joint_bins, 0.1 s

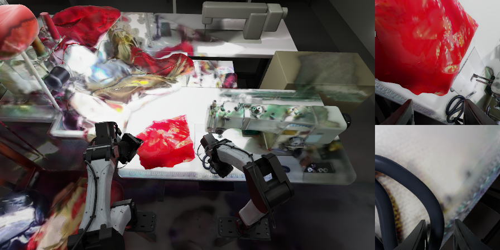R joints 29 93 49 -48 16 79, 237 -151 21, 11 -25 -96, -77 -63 8, 25. L joints 14 56 51 -53 27 -45, 250 215 185, 57 -32 -76, 57 -51 65, 45. Camera -134 5 917, 56 2 -83, 5 -100 2

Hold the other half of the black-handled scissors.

130 122 134 116 128 130 66 128 128 128 128 128 128 118
